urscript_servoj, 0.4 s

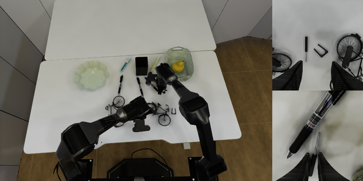R joints 22 142 -115 -7 69 -48, 453 -140 14, 2 -10 -100, 95 -29 5, 9. L joints -55 111 -84 10 69 114, 243 22 117, 9 9 -99, -13 99 8, 39. Camera 3 14 960, 42 0 -91, -1 -100 -1
servoj([0.3757, 2.4866, -2.0041, -0.1142, 1.2069, -0.8411]) # right
rq_move(232) # right
servoj([-0.9623, 1.9349, -1.4697, 0.1741, 1.2128, 1.9916]) # left
rq_move(154) # left

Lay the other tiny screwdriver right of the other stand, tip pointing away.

servoj([0.3770, 2.4537, -2.0063, -0.1138, 1.2068, -0.8405]) # right
rq_move(255) # right
servoj([-0.9641, 1.9303, -1.4695, 0.1747, 1.2118, 1.9882]) # left
rq_move(153) # left
